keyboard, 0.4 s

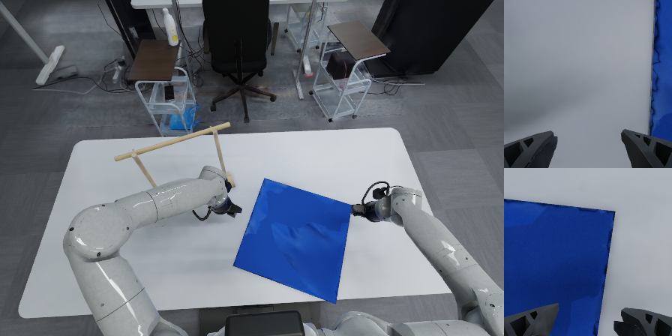R 410 930 295, -13 97 23, 96 17 -20, 38. L -97 932 301, 13 99 -2, 94 -13 -32, 39. Camera 1033, 0 88 47, 100 0 0

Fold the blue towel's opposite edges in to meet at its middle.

R> d1 f10 w1 k4 e2 x1 L> d19 f10 w10 k1 x1
